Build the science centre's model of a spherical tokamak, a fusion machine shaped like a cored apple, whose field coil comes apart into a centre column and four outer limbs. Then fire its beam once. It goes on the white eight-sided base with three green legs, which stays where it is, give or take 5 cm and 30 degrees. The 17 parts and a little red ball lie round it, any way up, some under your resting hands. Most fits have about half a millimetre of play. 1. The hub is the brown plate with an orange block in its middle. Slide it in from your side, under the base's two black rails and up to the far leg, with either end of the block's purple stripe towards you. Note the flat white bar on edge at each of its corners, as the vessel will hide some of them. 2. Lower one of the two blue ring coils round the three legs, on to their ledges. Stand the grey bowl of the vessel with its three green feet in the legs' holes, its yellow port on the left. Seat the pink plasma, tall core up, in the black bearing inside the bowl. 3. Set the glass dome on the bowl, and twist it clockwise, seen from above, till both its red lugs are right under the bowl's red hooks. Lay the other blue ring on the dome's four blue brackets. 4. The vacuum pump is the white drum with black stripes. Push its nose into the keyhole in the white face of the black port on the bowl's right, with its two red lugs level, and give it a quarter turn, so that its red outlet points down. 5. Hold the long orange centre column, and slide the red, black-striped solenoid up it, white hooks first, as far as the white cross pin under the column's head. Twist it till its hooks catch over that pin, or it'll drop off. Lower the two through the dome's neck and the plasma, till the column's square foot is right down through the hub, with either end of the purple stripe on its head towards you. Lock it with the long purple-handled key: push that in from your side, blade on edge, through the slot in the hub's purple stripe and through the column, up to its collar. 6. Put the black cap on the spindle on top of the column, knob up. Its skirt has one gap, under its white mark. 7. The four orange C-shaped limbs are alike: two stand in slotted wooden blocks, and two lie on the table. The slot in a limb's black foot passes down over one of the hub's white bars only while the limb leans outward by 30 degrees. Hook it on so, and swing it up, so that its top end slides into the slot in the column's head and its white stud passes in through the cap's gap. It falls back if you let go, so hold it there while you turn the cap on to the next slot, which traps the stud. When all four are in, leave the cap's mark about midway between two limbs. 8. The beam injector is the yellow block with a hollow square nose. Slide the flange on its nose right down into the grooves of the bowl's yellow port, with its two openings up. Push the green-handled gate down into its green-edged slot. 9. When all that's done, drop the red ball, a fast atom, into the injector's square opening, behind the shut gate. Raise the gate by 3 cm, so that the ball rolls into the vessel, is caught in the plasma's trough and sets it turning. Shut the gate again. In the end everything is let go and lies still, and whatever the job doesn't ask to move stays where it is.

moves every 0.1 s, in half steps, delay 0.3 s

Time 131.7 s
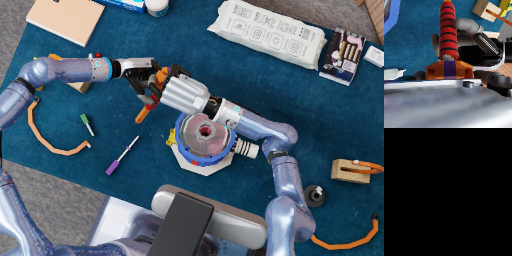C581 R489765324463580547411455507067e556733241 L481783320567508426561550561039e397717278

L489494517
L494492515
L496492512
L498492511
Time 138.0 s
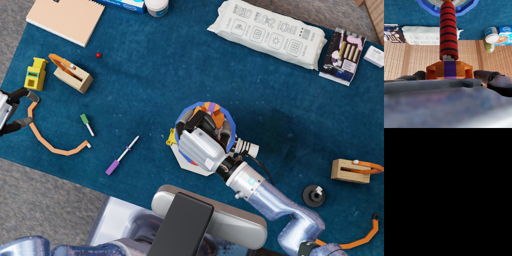C581 R512741295519570569404498529067e580684205 L406762305572569509529459587040e365703212

R500546500
R502554499
R502558499
R501558502
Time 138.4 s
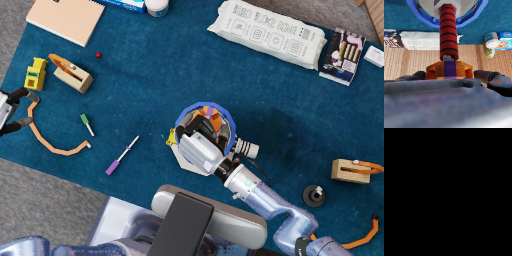C581 R512752295519570569404498529067e583692211 L406762305572569509529459587040e365703212

R501550502
R500538500
R500530500
R500528500
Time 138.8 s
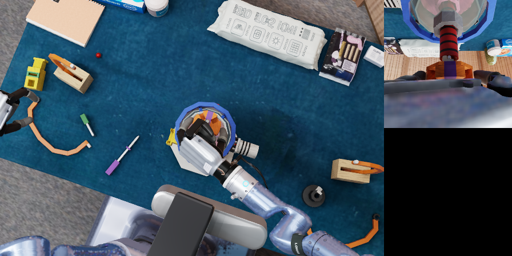C581 R512765295519571568404498529067e585702216 L406762305572569509529459587040e365703212

R500530500
R500530500
R500518500
R500516500
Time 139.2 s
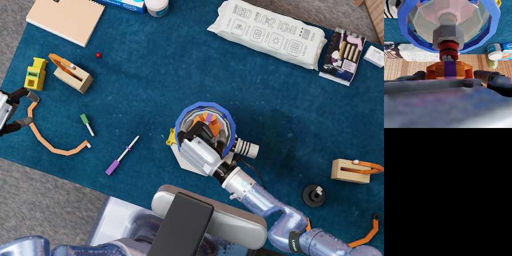C581 R512770295519571568404498529067e585708218 L406762305572569509529459587040e365703212

R500516500
R500516500
R503514501
R503508501
